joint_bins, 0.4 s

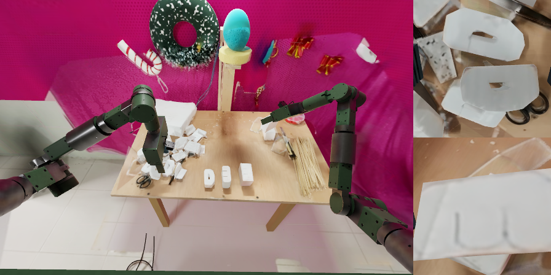R joints 144 -83 -82 -71 29 99 -26, 755 -279 96, 46 43 -78, 50 -85 -17, 86. L joints -141 -81 151 -102 -53 114 14, 547 170 69, 0 -1 -100, -100 -2 0, 86. Torso joints 572. Base. Head 0 46. Camera 142 2 608, 70 1 -72, 1 -100 0

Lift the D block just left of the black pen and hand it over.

139 132 132 101 132 160 141 255 140 125 127 132 143 126 136 252 128 128 128 128 128 128
